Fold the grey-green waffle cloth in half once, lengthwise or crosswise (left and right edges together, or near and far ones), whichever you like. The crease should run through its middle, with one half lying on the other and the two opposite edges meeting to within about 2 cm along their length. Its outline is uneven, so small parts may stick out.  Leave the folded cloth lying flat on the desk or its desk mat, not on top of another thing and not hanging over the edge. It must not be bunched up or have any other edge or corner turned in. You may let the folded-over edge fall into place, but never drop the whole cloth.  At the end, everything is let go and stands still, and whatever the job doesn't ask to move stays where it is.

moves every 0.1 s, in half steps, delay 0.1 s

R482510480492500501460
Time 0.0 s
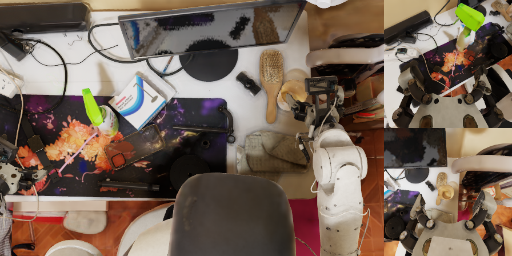C580 R577815329492559581600501509121e585808205 L406809291540558571587499452120e411773174

R465518461486500505460
R441530439477500508460
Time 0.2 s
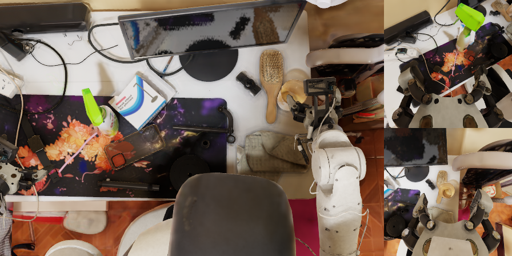C580 R575817326492561578600502509100e585808204 L406809291540558571587499452120e411773174

R432538424471500509460
R425542419469498509460
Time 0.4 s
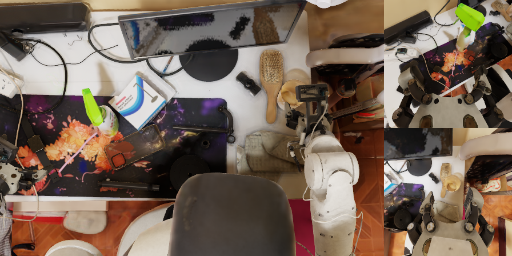C580 R567821317490570571599507508064e582809202 L406809291540558571587499452120e411773174

R427546421469498509464
R427550421469498511480e494498479
